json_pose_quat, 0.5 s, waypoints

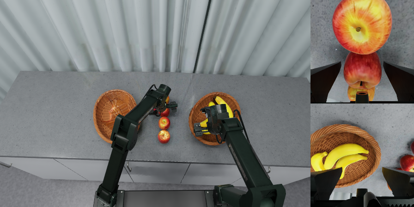R 296 -213 154, 41 5 -91, -12 99 0, 83. L 460 -8 40, 25 -19 -95, -1 98 -20, 82. Camera -93 22 976, 55 2 -84, 0 -100 -2
{"right": {"position": [0.296, -0.213, 0.154], "rotation": [0.209, -0.061, 0.976, 0.011], "gripper": 0.083}, "left": {"position": [0.460, -0.008, 0.040], "rotation": [0.125, -0.019, 0.987, -0.099], "gripper": 0.082}}

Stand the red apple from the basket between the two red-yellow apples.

{"right": {"rotation": [0.210, -0.061, 0.976, 0.010], "gripper": 0.084}, "left": {"position": [0.425, 0.047, 0.157], "rotation": [0.095, 0.128, 0.987, -0.036], "gripper": 0.084}}
